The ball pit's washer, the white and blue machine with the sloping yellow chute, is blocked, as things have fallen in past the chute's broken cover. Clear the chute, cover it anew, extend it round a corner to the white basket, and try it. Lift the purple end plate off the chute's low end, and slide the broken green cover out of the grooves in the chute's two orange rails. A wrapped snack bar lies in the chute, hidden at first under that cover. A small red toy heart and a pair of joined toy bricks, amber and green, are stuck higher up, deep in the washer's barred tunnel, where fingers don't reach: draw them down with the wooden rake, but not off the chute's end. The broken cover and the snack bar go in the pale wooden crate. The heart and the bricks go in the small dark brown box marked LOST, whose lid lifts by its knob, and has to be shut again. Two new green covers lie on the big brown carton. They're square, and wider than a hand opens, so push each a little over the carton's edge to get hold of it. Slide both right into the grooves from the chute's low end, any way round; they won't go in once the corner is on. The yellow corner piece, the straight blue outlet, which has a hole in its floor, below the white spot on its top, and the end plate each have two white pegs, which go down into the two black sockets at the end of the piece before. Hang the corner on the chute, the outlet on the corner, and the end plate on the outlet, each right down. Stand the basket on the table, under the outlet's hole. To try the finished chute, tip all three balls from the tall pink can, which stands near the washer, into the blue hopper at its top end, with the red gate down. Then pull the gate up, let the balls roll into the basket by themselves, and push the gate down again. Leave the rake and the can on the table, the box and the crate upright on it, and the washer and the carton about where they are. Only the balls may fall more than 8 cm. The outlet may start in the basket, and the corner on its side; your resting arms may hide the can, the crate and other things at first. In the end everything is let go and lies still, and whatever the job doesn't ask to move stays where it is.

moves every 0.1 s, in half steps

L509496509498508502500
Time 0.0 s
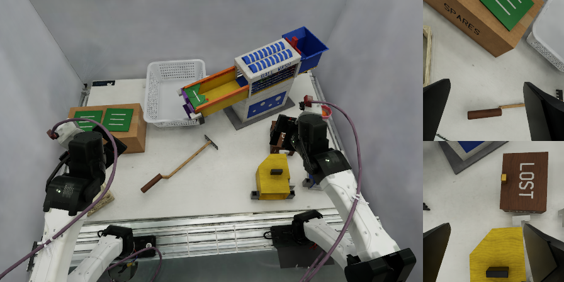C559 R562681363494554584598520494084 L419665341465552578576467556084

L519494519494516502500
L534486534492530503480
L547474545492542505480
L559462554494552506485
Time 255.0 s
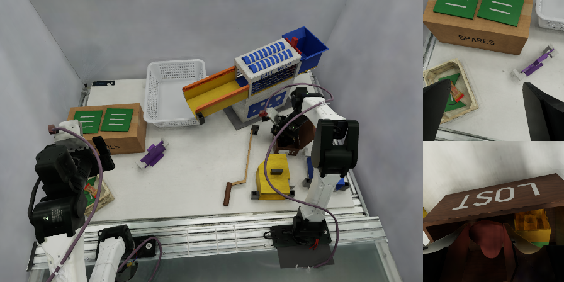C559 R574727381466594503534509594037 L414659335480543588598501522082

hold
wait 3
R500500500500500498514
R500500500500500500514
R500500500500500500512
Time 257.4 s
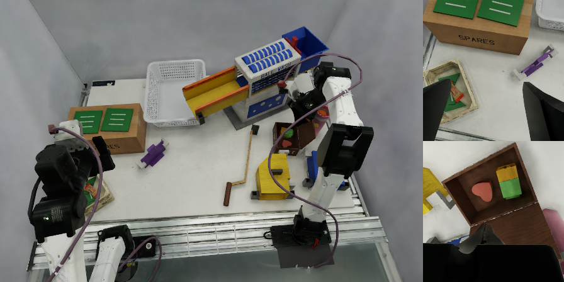C559 R581699385461591513556512582000 L414659335480543588598501522082

R535416492509544519500
R537416488513542523500
R541418487514538525500
R548432477516536527500
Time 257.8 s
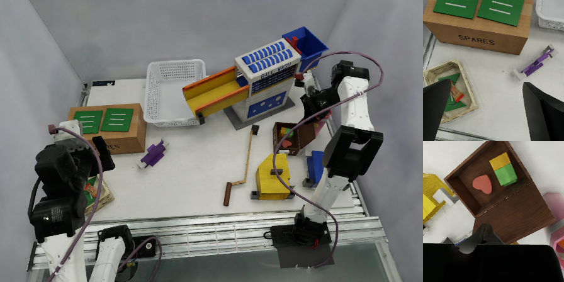C559 R588693384455587522569518571000 L414659335480543588598501522082

R552446471516536527500
R552460467513538523500
R552470469511540519500
R549476479509540515500
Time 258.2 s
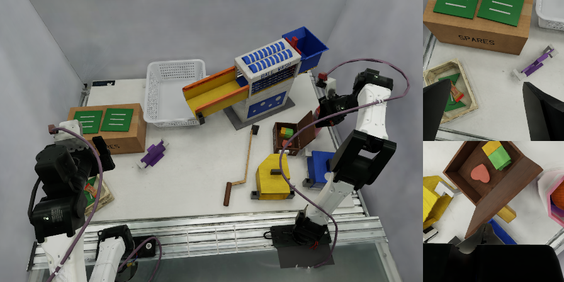C559 R597692379451581532578525557000 L414659335480543588598501522082

R549480481507542512500
R549488483505542510500
R547494485505544508500
R541514487506544506500
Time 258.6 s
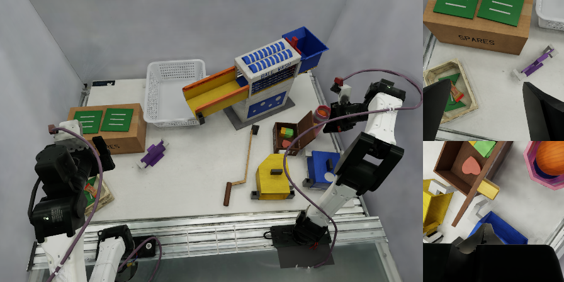C559 R604695375453579539586531541000 L414659335480543588598501522082

R537530488506544506500
R518540497508534503500
R504542506510524501500
R481518519512516497500
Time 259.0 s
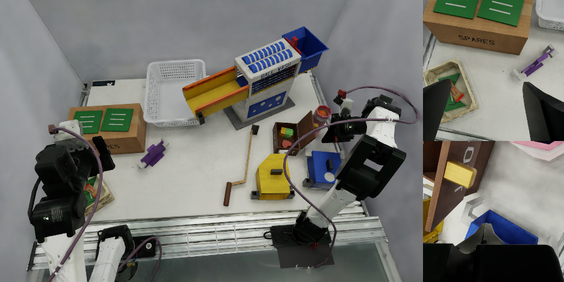C559 R605706371455579542589537526000 L414659335480543588598501522082

R464492524514510493500
R456466529516508493500
R452452527517506491500
R455450521512508493500
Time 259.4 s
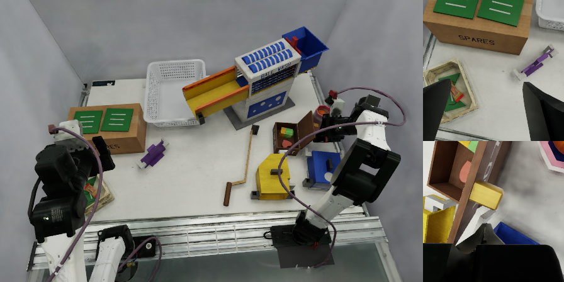C559 R597706373456577545590535528000 L414659335480543588598501522082

R455454515508508495500
R453462513506508494500
R449466513504510494500
R447474513504510494500
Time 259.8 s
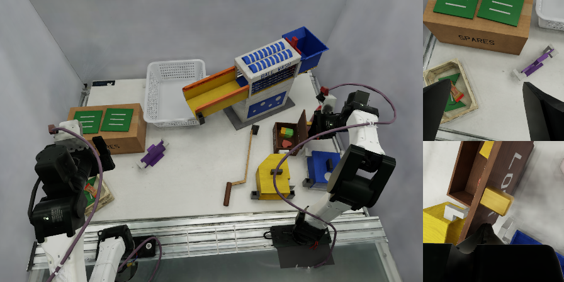C559 R588703375456578545590534528000 L414659335480543588598501522082

R445480513506510496500
R449490513506510496500
R451498513506510496500
R457506517508510495500
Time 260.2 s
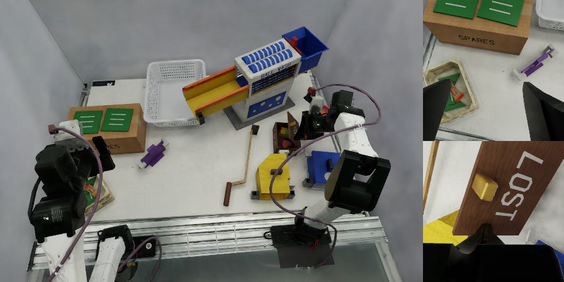C559 R579704375455578544589535528000 L414659335480543588598501522082

R461512520508512495500
R471516520510512495500
R480514525512512493500
R492506526514512493500
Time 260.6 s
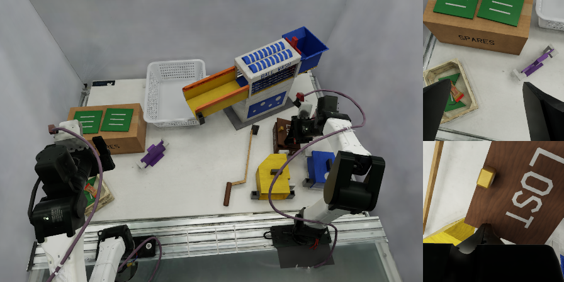C559 R571712374455579542589537527000 L414659335480543588598501522082

R498500528514510493500
R502496528514510493500
R504496526514510493500
R505500522512508493500
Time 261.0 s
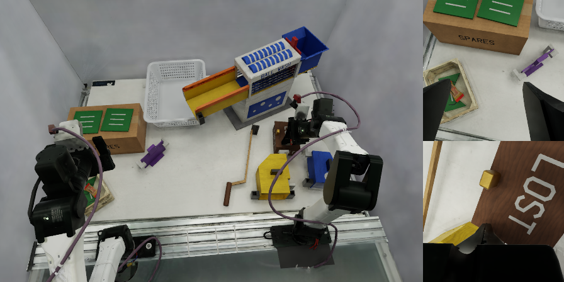C559 R570714375456578544590536527000 L414659335480543588598501522082

R507496520510508493500
R507496520510508493500
R507498520510508495500
R505502518510508495500
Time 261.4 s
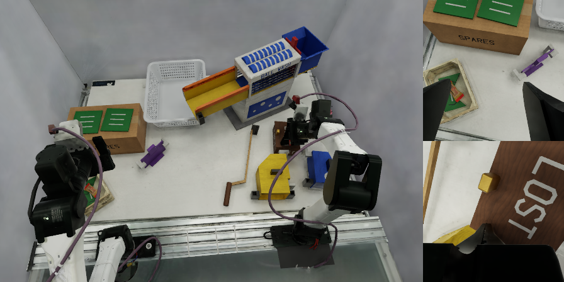C559 R569715376456578545590535526000 L414659335480543588598501522082

R507500516508508495500
R507500514506506494500
R509502513506506492500
R509502511506506492500
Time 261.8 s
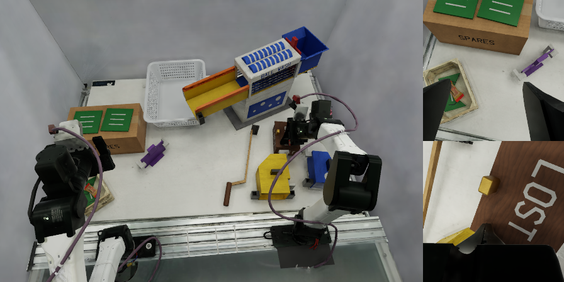C559 R569715376456577547590535526000 L414659335480543588598501522082

R509502511504506492500
R509502511504504492500
R509502511504504492500
R509502511504504492500
R509502511504506492500
R509502511504506492500
R509500511504506492500
R509502511504506492500
R509502511504506492500
R509502509504506492500
R509502509504506492500
R507476512504506494500 L495488520496502500500
R507450516506508494500 L489474539492504501500
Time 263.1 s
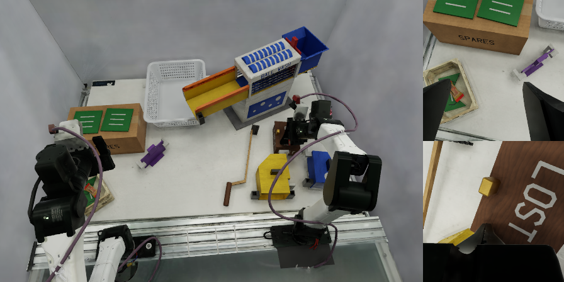C559 R569715376456577547590535526000 L414658336480543588598501521082

R498424524512514499540 L482464563488504501472
R488400531518520503540 L475460577486506501472
R484386537526524506540 L473466574484506501479
R479390541529526512540 L471472572486506501500
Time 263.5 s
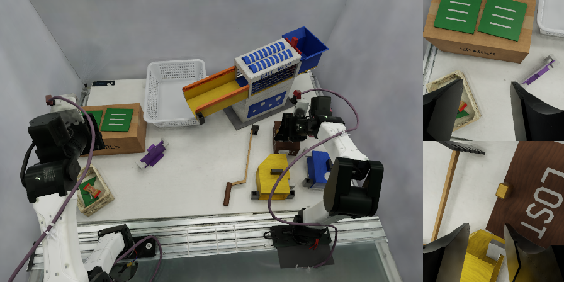C559 R566708377456574551590537523047 L410654350482551584598502520055

R477402543533528516540 L471480572484508501500
R477416549533530518530 L472480568486508501500
R473424546535530520507 L469486572486508501500
R471430540535528524500 L467498574486508501500
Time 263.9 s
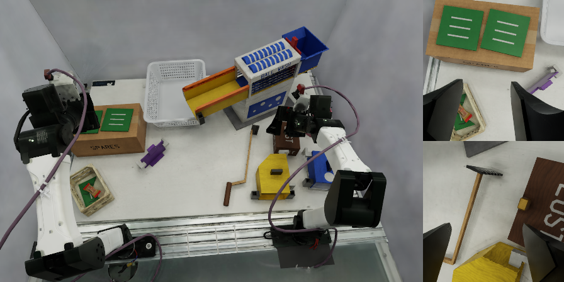C559 R561700380455565561588543519082 L405651363484557581598504517055

R476430539535528524500 L467506572484508501500
R476424539536526526500 L464512570486508499500
R474416538538526528500 L464514570486508499500
R474414534538524528500 L462518566486508499500
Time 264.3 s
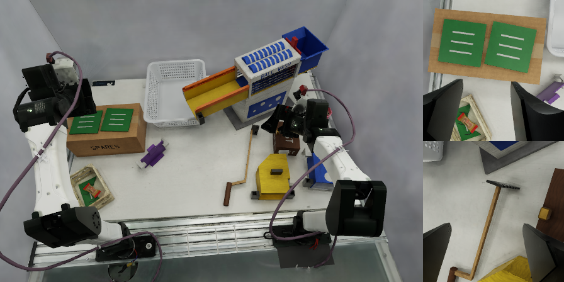C559 R555696382453554570584552516082 L400653376486563577599505515055

R474410530538522530500 L462524566486508499500
R474406526538520532500 L462530564486508497500
R477406523538520534500 L462536560486508497500
R475404516538518536500 L460542558486508497500
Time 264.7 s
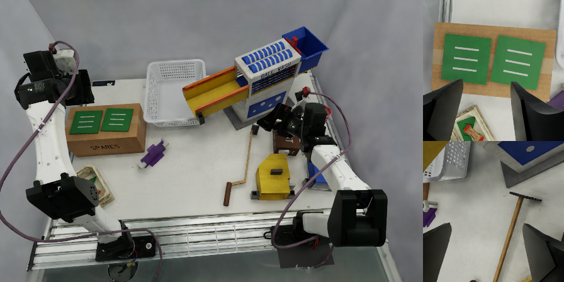C559 R551691382451542576578561516082 L394658387488567573599505512055

R475400512538516536500 L460546556488508497500
R477398509538516536500 L461546552488508497500
R478394503538514538500 L461552550488506495500
R480394497538512540500 L461554548488506495500
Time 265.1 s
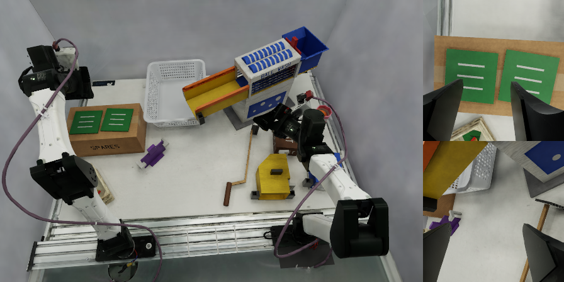C559 R545684380448526581566572520082 L388667398490571569599505509055

R482394495536510540500 L461558546488506495500
R483394489536508540500 L461564540488508495500
R483394485534506540500 L464564536488508493500
R485398481534506540500 L466562530490508493500
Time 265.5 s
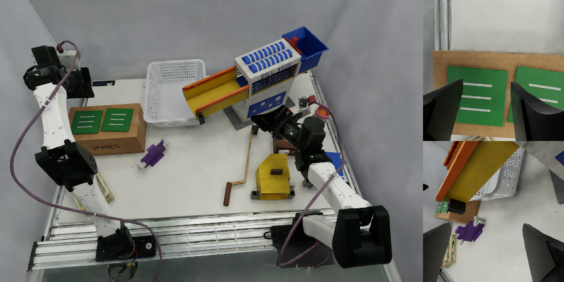C559 R541678377444511582554580526082 L382677407493575566600504507055

R493408488530506532500 L475542518492506496500
R497414488528506530500 L481536511494506496500
R501420488526506526500 L486528507494506496500
R501424486524506526500 L484524507496504496500
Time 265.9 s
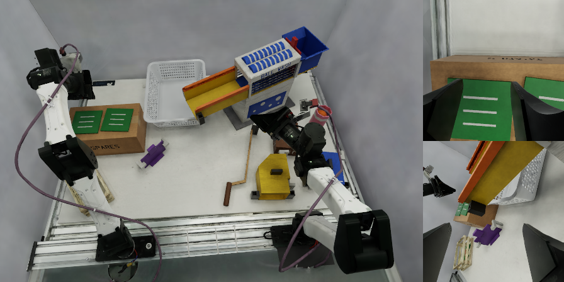C559 R538673374442501582545584530082 L379683410494577564600503505055

R501428486523506521500 L482526505496504496500
R503430490523506519500 L484530499494504496500
R506438494521508517500 L488520497496504496500
R508442495519508515500 L490516497
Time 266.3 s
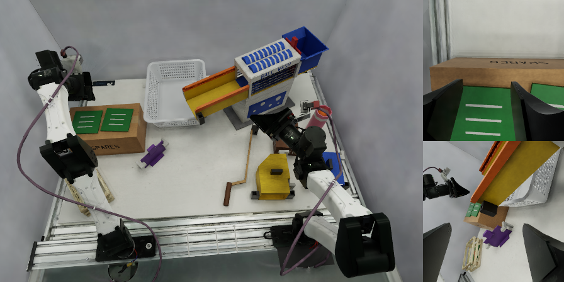C559 R537670373441495581539586533082 L378687412495578562600502505055

R508444495517508515500 L490514499
R506444492519508515500 L490514501498502496500
R507444490519506515500 L488520503
R508448493517508513500 L488520501
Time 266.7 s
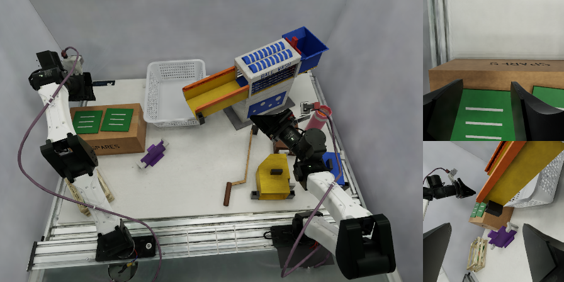C559 R537668371441493580536587535082 L378689412496579562600502504055

R510450497517508511500 L490514497
R510450499517508511500 L490504495
R510454501515508509500 L492504496
R510456501515508509500 L492504497
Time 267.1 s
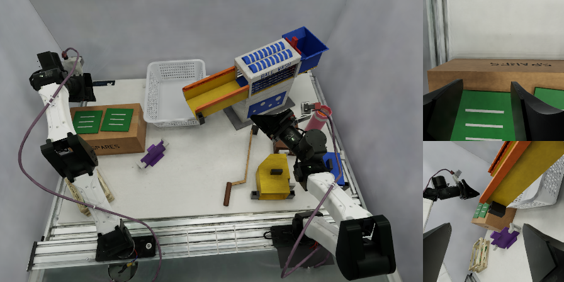C559 R537667371441491580535587536082 L377690412496579561600502505055

R510458501515508509500 L492504497
R510458501515508509500 L492504497
R510458501514508507500 L492504497
R510460503514508507500 L492504497
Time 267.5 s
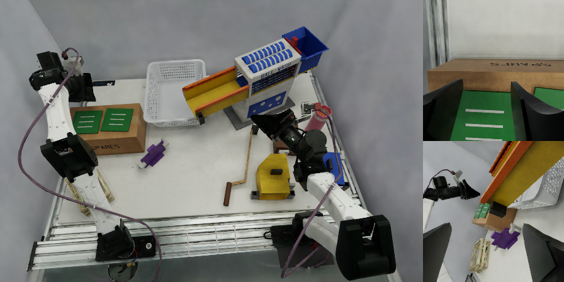C559 R537667371441490580535587536082 L377690412496579561600501504055

R510460503514508507500 L492504497
R510460503514508507500 L494504498
R510460503514508507500
R510460503514508507500
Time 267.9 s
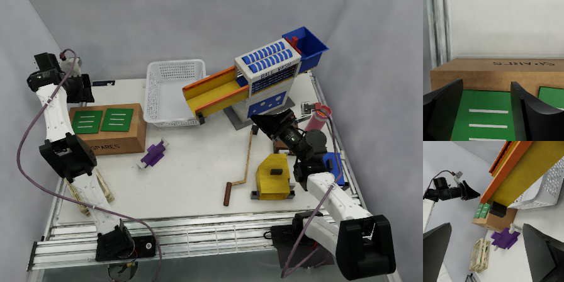C559 R537667371441490580535587536082 L376690412497579561600500504055

R510460503514508507500 L504498500
R510462501514508507500 L504498500
R508466501512506505500 L504498500
R506476500508504504500 L504498500
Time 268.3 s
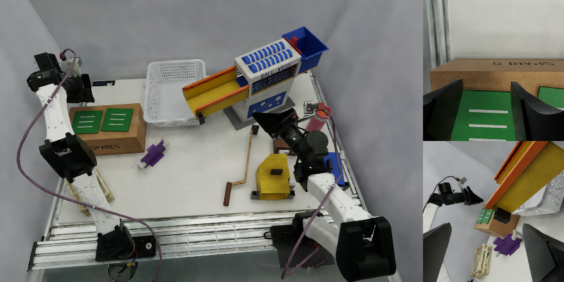C559 R538664371443486581534586539082 L376690412497579562600500504055

R502486500
R502490502
R502492500
R502492500
R502492500
R502492500
R502492500
R502492500
R502492500
R502494500 L504512502498502500500
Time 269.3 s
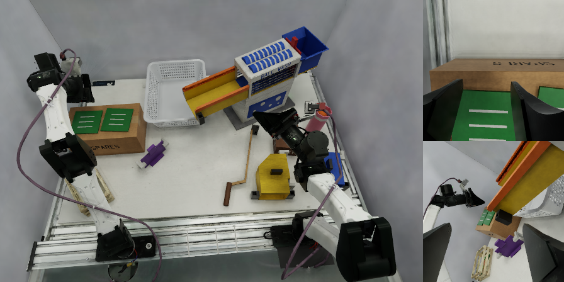C559 R538663371444484581533586539082 L376690412497579562600500504055

R500494500 L504526502
R500496502 L506540502494502500500
L506552502494502500500
L506536504
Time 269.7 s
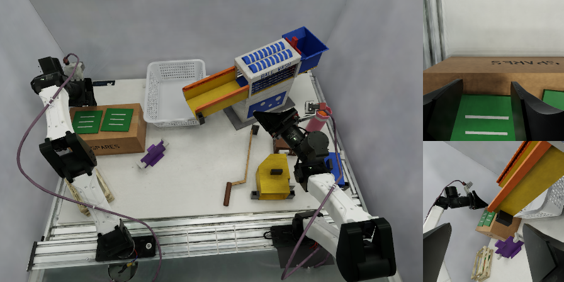C559 R538662371444484582533586540082 L376697411499581558600499504055

L503532508500502504500
L504512506
L504506502
L505510490494500502500
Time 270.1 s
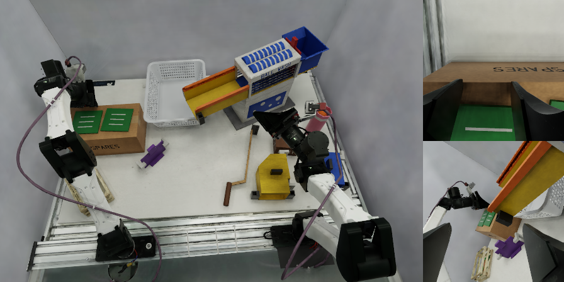C559 R538662371444484582533586540082 L375699413498580560600500504055

L505516478488500501500
L506520470484500501500
L504524464480500501500
L505526452476500500500
L506526438472498500500
L509528428468498498500
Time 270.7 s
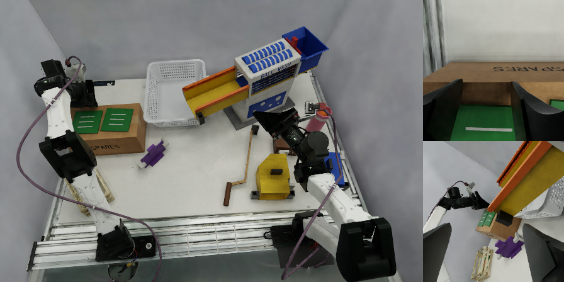C559 R538662371444484582533586540082 L375699413498580560600500503055

L511528415464498498500
L512528407462496498500
L510530400462496498500
L508530400462496498500
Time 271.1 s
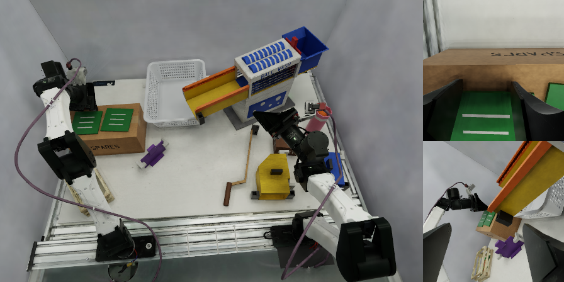C559 R538662371444484582533586540082 L377699407499584555600500503055

L506530400462494498500
L502530400460494497500
L500530400460494497500
L500530408462494498500
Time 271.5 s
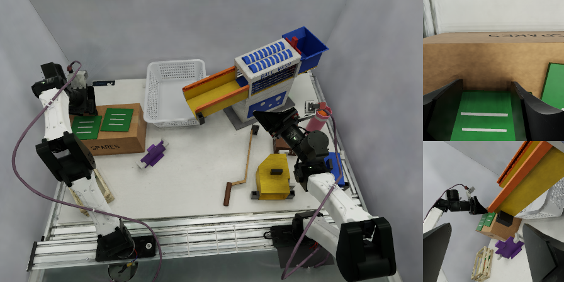C559 R538662371444484581533586540082 L378700402499587549600500503055

L498528410464494498500
L498528412464492498500
L498528412466492498500
L497528414466492498500
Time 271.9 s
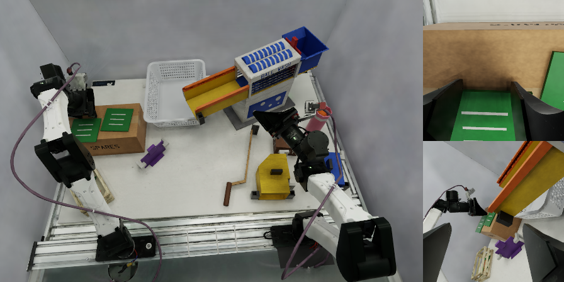C559 R538662371444484581533586540082 L378700399498588547600500503055

L497528414466494498500
L499528416466494498500
L499528416466494498500
L499528420468494498500
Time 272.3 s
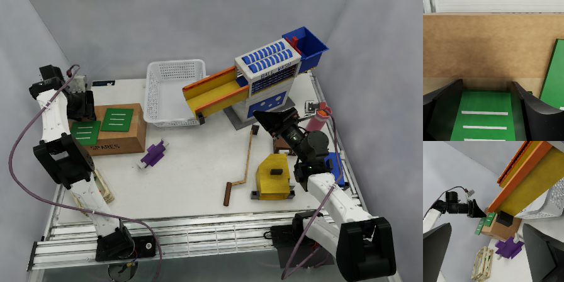C559 R538662371444484581533586540082 L378700396498590544600500504055

L499528426468494498500
L498528432470494498500
L498526436472494498500
L498526436472494498500
L498526436472494498500
L498526436472494498500
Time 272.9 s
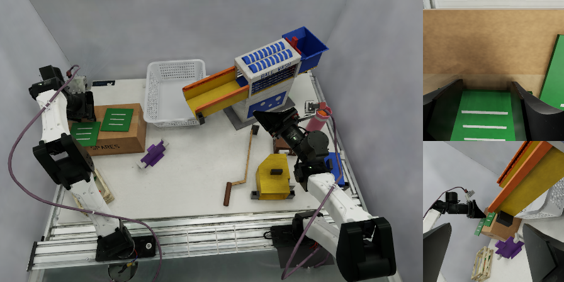C559 R538662371444484581533586540082 L378700395498590543600500504055

L498528436472494498500
L498526438472496496500
L499526446474496496500
L501526456478498497500
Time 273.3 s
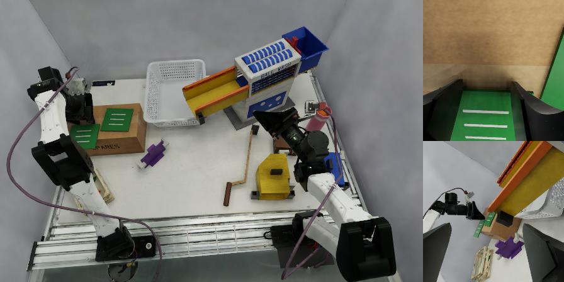C559 R538662371444484581533586540082 L377700392497591540600501505055

L503524458478498497500
L503526460478498497500
L502518474488498497500
L501508488496498498500
L502500506506498498500
L500490524514500499500
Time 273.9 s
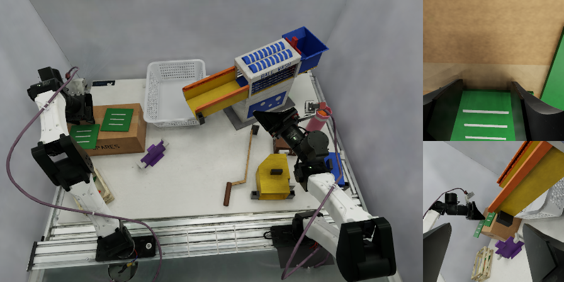C559 R538662371444484581533586540082 L377700392497591541600501505055

L502464526514500499500
L500436528514500499500
L498418498521490491500
L496410466525482482500
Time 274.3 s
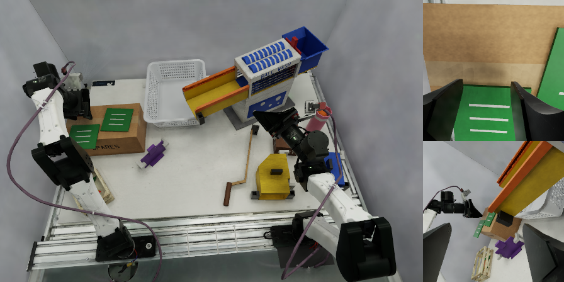C559 R538662371444484581533586540082 L376694392496590544600501507055

L504434432526474470489
L509430428532468464489
L515428447542466465491
L522432471548466467500
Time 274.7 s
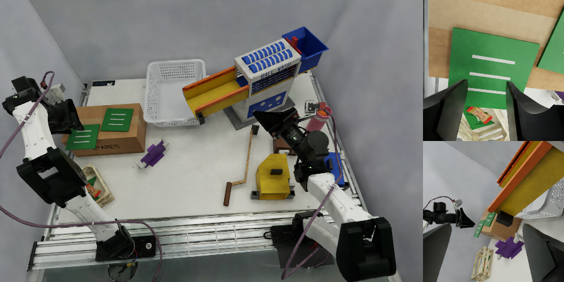C559 R538662371444484581533586540082 L376691376501588547596485525044

L523450483548466467500
L521458487548466467500
L516466493548464467500
L514466497548464469500
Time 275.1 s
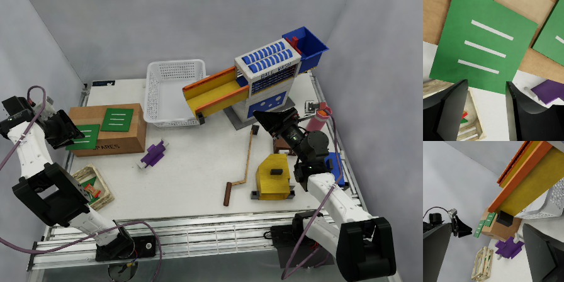C559 R538662371444484581533586540082 L379692367504582557585467541044

L512466503548462471500
L510468507546462471500
L507470510546460473500
L503472514546460473500
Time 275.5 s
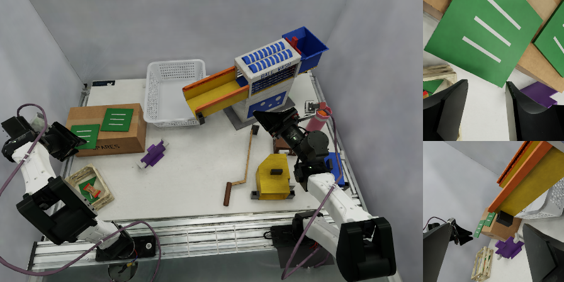C559 R538662371444484581533586540082 L381695361502575566568450554044

L499472516546460473500
L495470520548462475500
L489466521550462475500
L489464521550462477500
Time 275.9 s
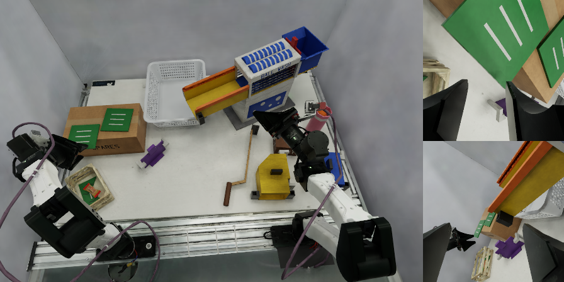C559 R538662371444484581533586540082 L382699358496567574546436561044

L485458519552464477500
L485452519554466477500
L483448517555468479500
L485446515557468480500
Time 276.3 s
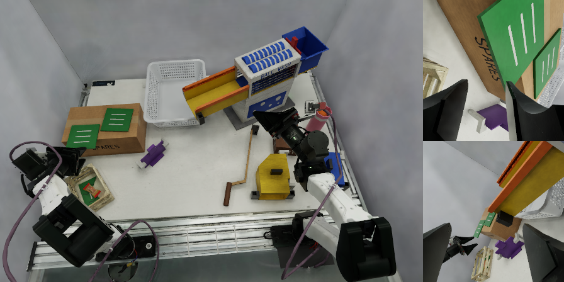C559 R538662371444484581533586540082 L381702356488558581522422559044

L487444513557472480500
L487442511559474480500
L485444515557478484500
L489448517555484489500
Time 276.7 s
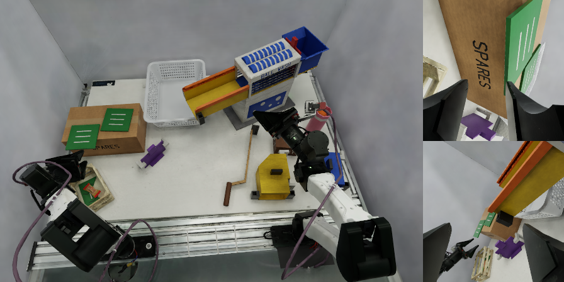C559 R538662371444484581533586540082 L381704355480546587500412547044

L491444519546492497500
L492444524538498504500
L490450525530502508500
L494464524526504508500
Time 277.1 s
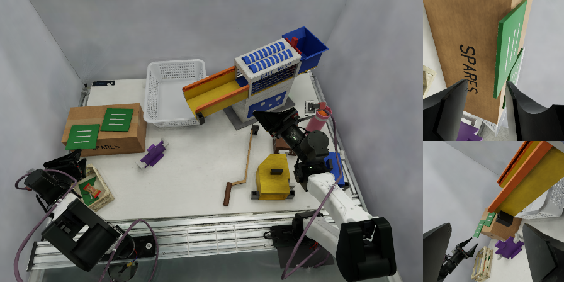C559 R538662371444484581533586540082 L379702356476536590495407536044

L501478522520504505500
L503478518518506505500
L503470518516506507500
L503464518515508509500
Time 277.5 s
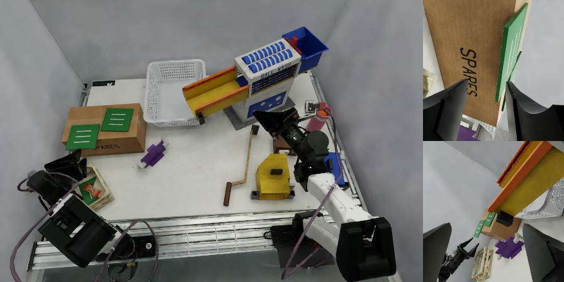C559 R538662371444484581533586540082 L379703356475534591494406533044

L505468516513508509500
L505470516512508507500
L507472516512508507500
L507472516512508507500
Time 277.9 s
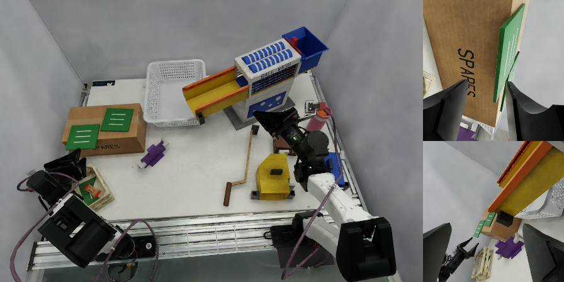C559 R538662371444484581533586540082 L379702356475533591494406532044

L507474516512508507500
L507474516512508507500
L507474514510508507500
L507474514510508507500
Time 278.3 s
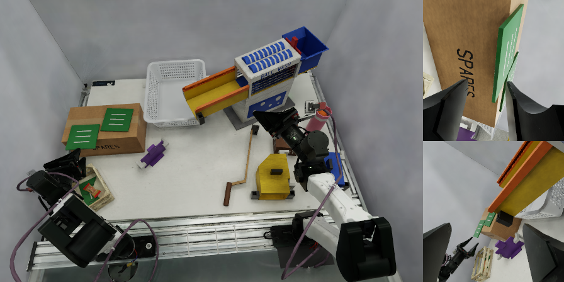C559 R538662371444484581533586540082 L379702356474532591494405532044

L507476514510508507500
L507476514510508507500
L507476514510508507500
L507476514510508507500
L507476514510508507500
L507476514510508507500
L505480510508506506500
L503484508506506504500
